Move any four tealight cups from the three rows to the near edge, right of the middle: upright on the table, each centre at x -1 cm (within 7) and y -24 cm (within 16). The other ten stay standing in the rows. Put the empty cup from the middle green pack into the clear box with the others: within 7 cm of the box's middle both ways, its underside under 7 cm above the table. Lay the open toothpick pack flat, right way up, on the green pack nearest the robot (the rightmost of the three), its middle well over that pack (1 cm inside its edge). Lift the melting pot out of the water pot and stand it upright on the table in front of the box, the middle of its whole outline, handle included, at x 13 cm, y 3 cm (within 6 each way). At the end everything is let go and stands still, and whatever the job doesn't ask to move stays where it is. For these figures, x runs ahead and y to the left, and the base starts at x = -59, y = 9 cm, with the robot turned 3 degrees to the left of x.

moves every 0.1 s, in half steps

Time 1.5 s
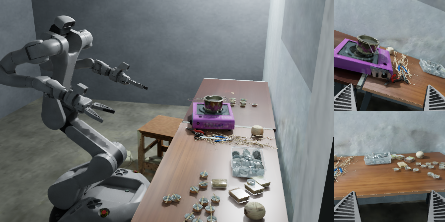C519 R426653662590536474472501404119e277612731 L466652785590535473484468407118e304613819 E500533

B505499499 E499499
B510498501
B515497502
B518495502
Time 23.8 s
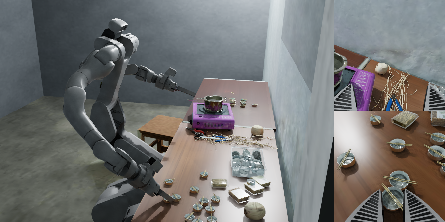C519 R501709566551574543563501423035e403616589 L543652749592535482494468405118e378613766 E500533

R496504499500500500494
R498482500500500500504
R500460502
R495456503
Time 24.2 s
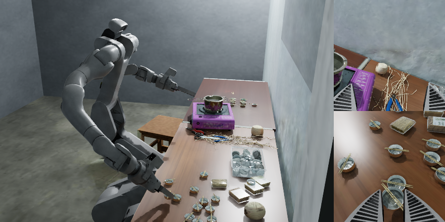C519 R502703565552574542563500423035e401613589 L543652749592535482494468405118e378613766 E500533

R489462504
R489480508
R489498508
R495502503
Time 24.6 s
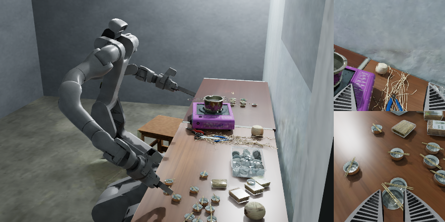C519 R501699565551575543564501423035e398610589 L543652749592535482494468405118e378613766 E500533

hold
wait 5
R495500527500510500500
R490500553500522500500
R470516573503528505500
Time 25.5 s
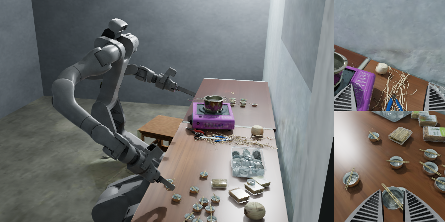C519 R503697572556574537556500417035e390609592 L543652749592535482494468405118e378613766 E500533

R463524571501528506500
R471516557501522504500
R479522537502516502500
R490528520500514502500
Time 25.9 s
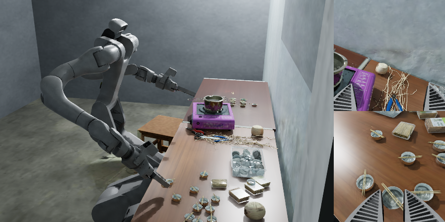C519 R498701582560575530543502410035e378607599 L543652749592535482494468405118e378613766 E500533

R495528515500510502500
R498522511500508500500
R499516506500508498500
R501510506500506498500
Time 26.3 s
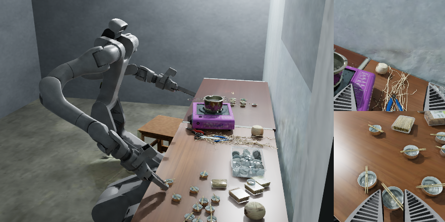C519 R497706584561575527538502408035e376608601 L543652749592535482494468405118e378613766 E500533

R502510502
R504510497
R503508495
R505508495
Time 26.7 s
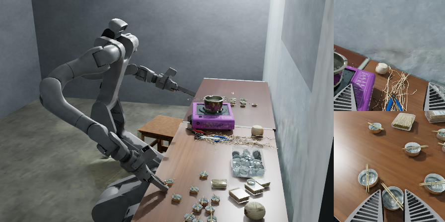C519 R497708585561575527537503407035e376609602 L543652749592535482494468405118e378613766 E500533

R505508495
R505504493498500500518
R503500493496500501518
R503500495498500500512
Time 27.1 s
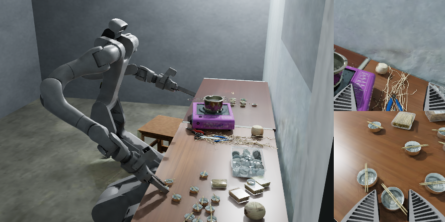C519 R497709585561575526537503407051e376610602 L543652749592535482494468405118e378613766 E500533

R501500496
R501500496
hold
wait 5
R500474498
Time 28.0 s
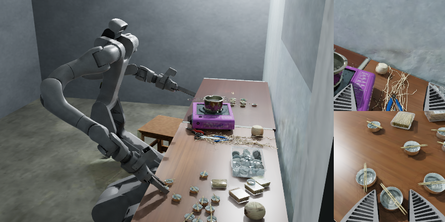C519 R498708584561575526537502407052e376609602 L543652749592535482494468405118e378613766 E500533

R500450500
R501452506500516500500
R504464509502532502500
R516478511502540502500
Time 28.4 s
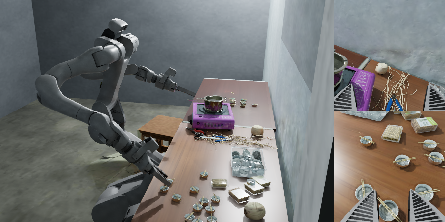C519 R501698583565575516523500403052e372608605 L543652749592535482494468405118e378613766 E500533

R527488511502540502500
R538494515502538500500
R543498512502538500500
R547498511502538500500
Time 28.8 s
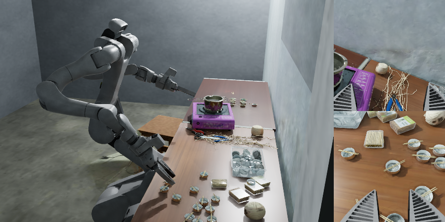C519 R508698585566575497494501400052e373616610 L543652749592535482494468405118e378613766 E500533

R551494510500536498500
R534492507500520498500
R532490506502518498500e532554526
R527500505502524500500e539562533
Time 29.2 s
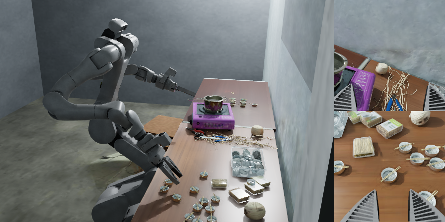C519 R514698586564575485476500403052e380628614 L543652749592535482494468405118e378613766 E500533

R533496510502524498500
R524492506501514496500
R520494506502510498500
R515500505502512500500
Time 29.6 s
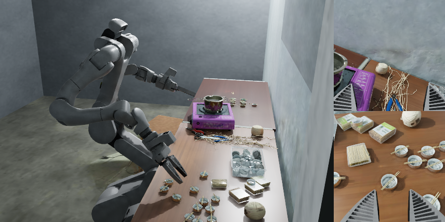C519 R518698586562575477465500406052e386636619 L543652749592535482494468405118e378613766 E500533

R516500507502510500500
R514500507502510500500
R512500508502510500500
R514500507502510500500
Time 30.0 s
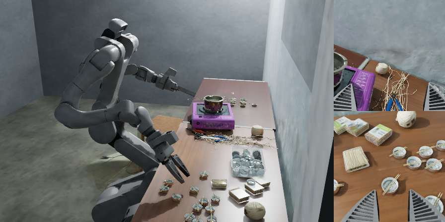C519 R520698587560575473458500409052e391640621 L543652749592535482494468405118e378613766 E500533

R514500507502508500500
R509500506
R503502505
R499504506e503508514
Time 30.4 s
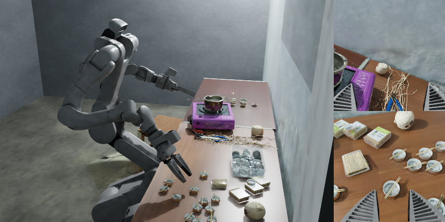C519 R522697587560575471456501410052e393642623 L543652749592535482494468405118e378613766 E500533

R497506507e503508514
R499502504
hold
hold
R523512491
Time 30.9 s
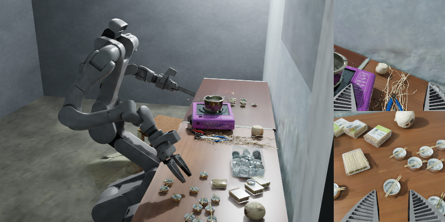C519 R522698587560575472456501410052e395643624 L543652749592535482494468405118e378613766 E500533

R545524479
R548538474
R540544478e531514502
R522530487e518510509
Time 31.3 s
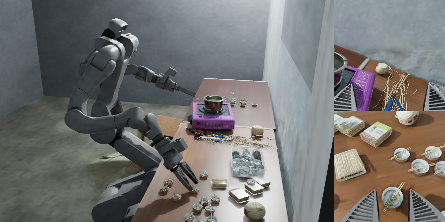C519 R530706583560575472456501410052e401645623 L543652749592535482494468405118e378613766 E500533

R509518496
R504520499
R500516500500502500477
R498506500500502500477
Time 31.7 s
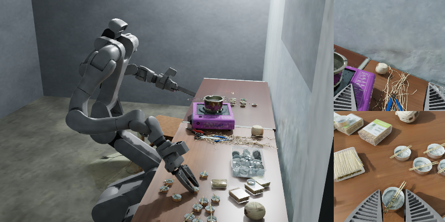C519 R531709583560575472456502410037e401646623 L543652749592535482494468405118e378613766 E500533

R498502500500502500491
R500502498500500500494
R500502498500500500494
R498502500500500500494
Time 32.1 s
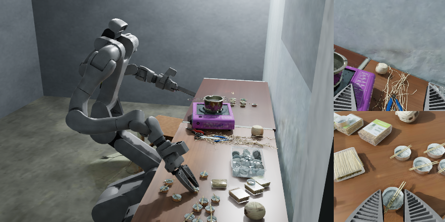C519 R531709583560575472456502410035e402646624 L543652749592535482494468405118e378613766 E500533

R498482500500500500504
R498462500
R500452500
R502450502
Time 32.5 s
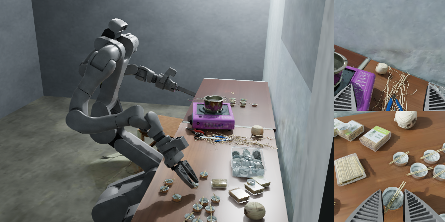C519 R530702583560575472455502411035e403646623 L543652749592535482494468405118e378613766 E500533

R502468502
R502488502
hold
hold
hold
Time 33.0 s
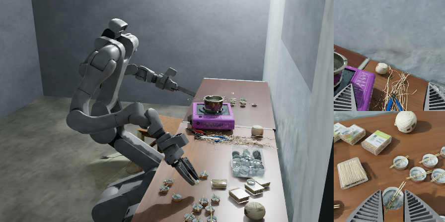C519 R531699583560575472456502410035e404647623 L543652749592535482494468405118e378613766 E500533

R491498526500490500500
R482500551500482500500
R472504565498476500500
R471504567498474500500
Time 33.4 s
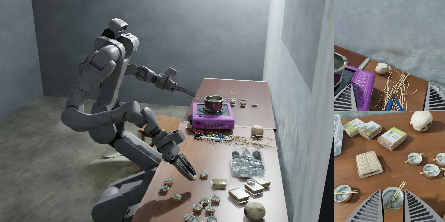C519 R528698593564574480468502405035e396643621 L543652749592535482494468405118e378613766 E500533

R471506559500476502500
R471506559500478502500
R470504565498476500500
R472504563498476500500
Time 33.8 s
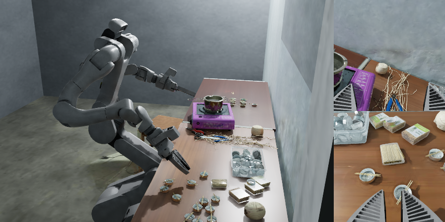C519 R523698606566574490484501401027e387637619 L543652749592535482494468405118e378613766 E500533

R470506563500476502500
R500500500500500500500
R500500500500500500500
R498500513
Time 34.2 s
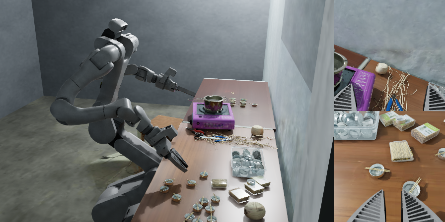C519 R522698609567574493488501401027e385634617 L543652749592535482494468405118e378613766 E500533

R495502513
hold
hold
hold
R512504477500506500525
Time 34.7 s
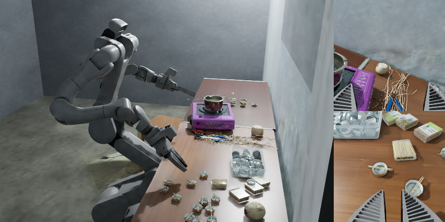C519 R522698610567574494489502401033e385634617 L543652749592535482494468405118e378613766 E500533

R526504456500514500525
R534510444500520502513
R537512442500520500500
R529530460500516500500
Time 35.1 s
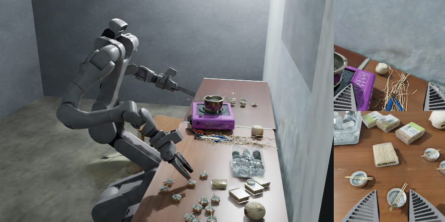C519 R527702600565575486477501403051e392639618 L543652749592535482494468405118e378613766 E500533

R516550480500512500500
R508532490500508500500
R505516493
R504516497
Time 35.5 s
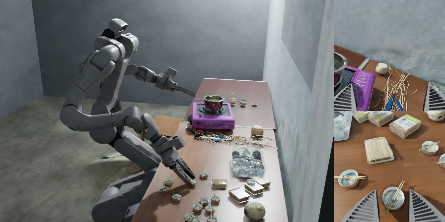C519 R528708598564575483473501404051e394642621 L543652749592535482494468405118e378613766 E500533

R502512500500500498477
R502504502500500498477
R498504502500500500491
R498504500500500502494
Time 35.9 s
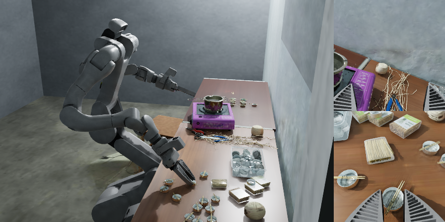C519 R529709597564574483473501404035e394641621 L543652749592535482494468405118e378613766 E500533

R498502500500500502494
R498502500500500500494
R498484500500500500504
R498462500
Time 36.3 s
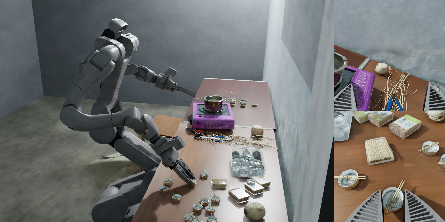C519 R528707597564575483473501404035e394642621 L543652749592535482494468405118e378613766 E500533

R500450500
R502448502
R504466501
R504486501
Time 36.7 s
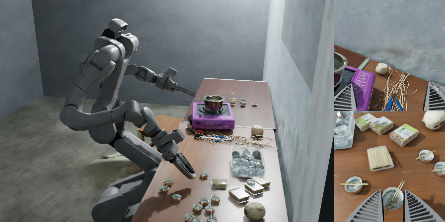C519 R528700598564575483473501404035e395642620 L543652749592535482494468405118e378613766 E500533

R502496500
R502496500
R502496500
R502496500
R502496500
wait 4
R487500527500488500500
R474500554500478500500
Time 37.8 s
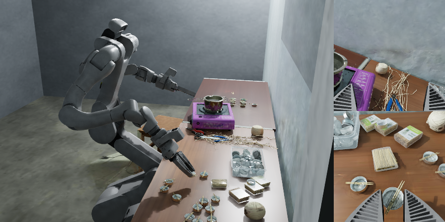C519 R528698601565574486478501403035e393640619 L543652749592535482494468405118e378613766 E500533

R475504540500484502500
R474506542500484502500
R471502559500478500500
R465504568500474500500
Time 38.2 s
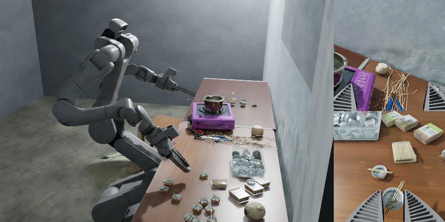C519 R523698612567574496492502400035e386634617 L543652749592535482494468405118e378613766 E500533

R476506542498484502500
R474506542498484502500
R471504557500478500500
R464506566500476502500
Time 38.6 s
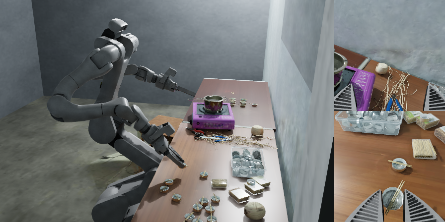C519 R518699622567575504505501400035e381628614 L543652749592535482494468405118e378613766 E500533

R474506542500484502500
R484518530500486500500
R487526525500486500500
R483532528500488502500
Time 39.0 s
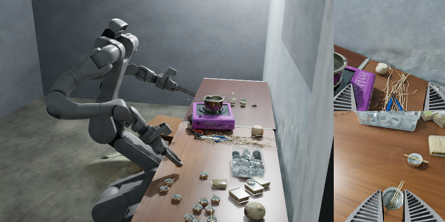C519 R515702628566575511515501401035e378624611 L543652749592535482494468405118e378613766 E500533

R486526521500490500500
R489520516500492500500
R489518515500492502500
R492512510
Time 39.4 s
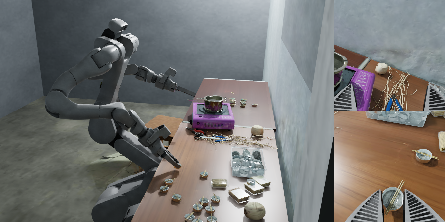C519 R513705631565575514520501402035e377622610 L543652749592535482494468405118e378613766 E500533

R495512505
R497514505
R498512502
R500510502
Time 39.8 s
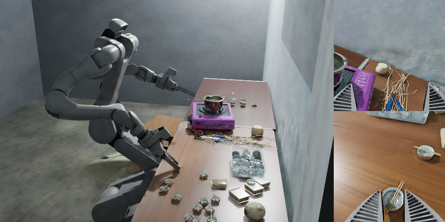C519 R513707631564575514520502402035e378622610 L543652749592535482494468405118e378613766 E500533

R500512502
R500510502
R500504502500500498518
R501502504500500500518
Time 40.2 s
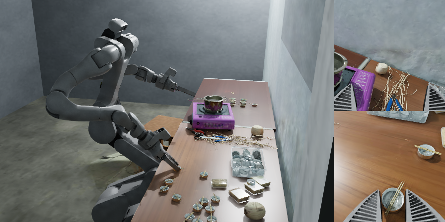C519 R513708631565575514520501402045e378622610 L543652749592535482494468405118e378613766 E500533

R498504502500500500512
hold
hold
R496502501
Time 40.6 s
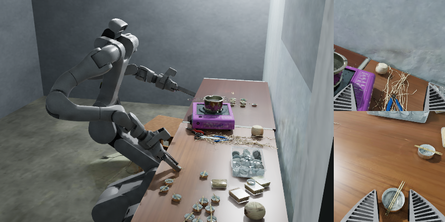C519 R513709631565575514520501402052e378622610 L543652749592535482494468405118e378613766 E500533

hold
hold
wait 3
R500472500
R500444500500502500500
